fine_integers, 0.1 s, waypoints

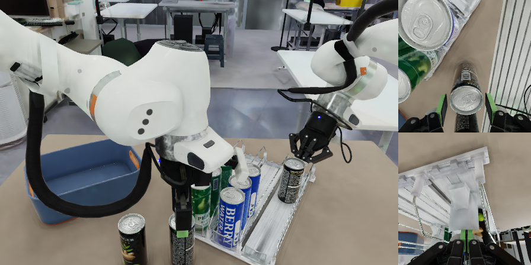R 529 -278 73, -40 46 -79, -76 -65 1, 0. L 279 33 117, 0 0 -100, -99 -11 0, 62. Camera -153 9 562, 87 -1 -49, 0 -100 3
52859,-27753,7270,-24917,11465,8606,45,27940,3275,11734,-23353,20967,60,6248

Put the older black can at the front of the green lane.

52857,-27748,7270,-24936,11459,8540,1,28005,3275,10871,-23375,20976,22,2479
